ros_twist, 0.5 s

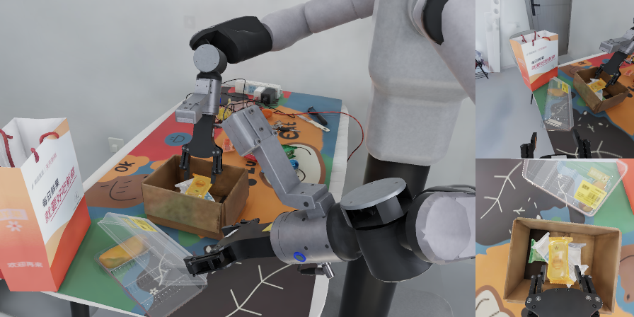R 412 120 92, -2 41 -91, 100 2 -1, 55. L 268 432 193, 77 -30 -56, -39 -92 -4, 70. Camera 117 814 570, 25 -83 -50, -96 -28 0

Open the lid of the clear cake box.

right_twist: {linear: {x: -0.006, y: -0.074, z: 0.111}, angular: {x: 0.00, y: -0.03, z: -0.05}}
right_gripper: {position: 0.055}
left_twist: {linear: {x: 0.000, y: 0.000, z: 0.000}, angular: {x: 0.00, y: 0.00, z: 0.00}}
left_gripper: {position: 0.070}
